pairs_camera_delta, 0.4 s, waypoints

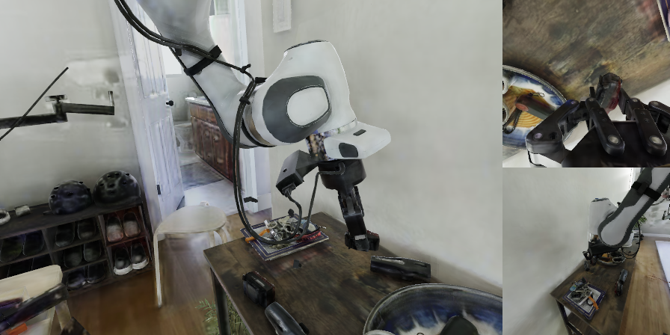R 199 127 545, 33 91 25, 22 -33 92, 34. Camera 404, -7 -95 -32

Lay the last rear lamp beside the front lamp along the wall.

position x=+30 y=-41 z=+73 rotation rx=-2.0 ry=-21.6 rz=-6.5 grip=-34
